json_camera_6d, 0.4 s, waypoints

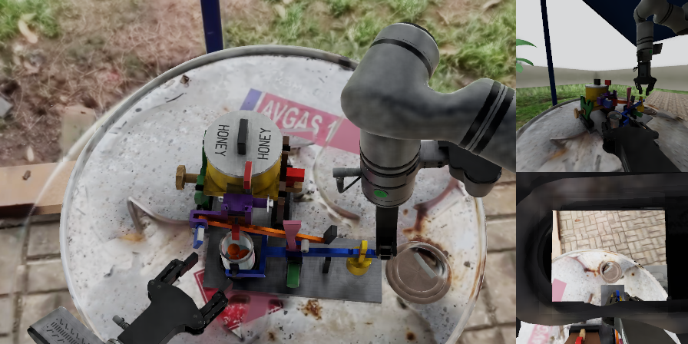R 160 87 795, 15 52 84, -9 86 -51, 23. L -67 135 813, 62 -58 53, 78 54 -32, 52. Camera 846, 0 -51 -86
{"right": {"position": [0.160, 0.087, 0.795], "rotation": [0.985, 0.001, -0.174, -0.090, 0.856, -0.509], "gripper": 0.023}, "left": {"position": [-0.067, 0.135, 0.813], "rotation": [0.099, -0.615, -0.782, 0.777, 0.539, -0.325], "gripper": 0.052}}

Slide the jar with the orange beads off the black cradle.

{"right": {"position": [0.166, 0.107, 0.828], "rotation": [0.984, -0.001, -0.175, -0.090, 0.854, -0.513], "gripper": 0.024}, "left": {"position": [-0.049, 0.116, 0.833], "rotation": [0.104, -0.617, -0.780, 0.776, 0.541, -0.324], "gripper": 0.053}}
